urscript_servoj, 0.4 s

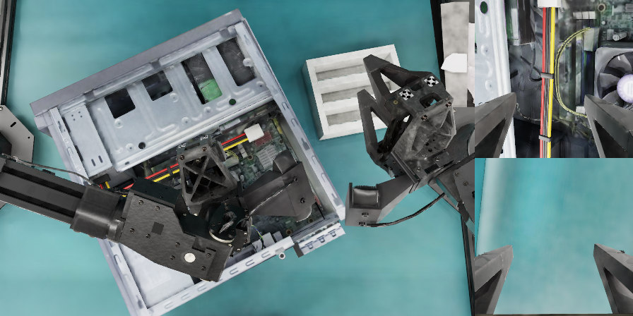R joints 32 -20 37 109 -89 -163, 45 -175 303, 84 45 -32, 28 15 95, 63. L joints -19 25 -18 30 96 -41, -45 20 183, 54 2 -84, -78 -36 -51, 49. Camera -141 -4 795, 18 -1 -98, 0 -100 1
servoj([0.5619, -0.3545, 0.6474, 1.9107, -1.5616, -2.8370]) # right
rq_move(0) # right
servoj([-0.3333, 0.4374, -0.3217, 0.5274, 1.6702, -0.7170]) # left
rq_move(58) # left

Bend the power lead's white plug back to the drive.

rq_move(2) # right
servoj([-0.3478, 0.4092, -0.3494, 0.5227, 1.7092, -0.7128]) # left
rq_move(0) # left
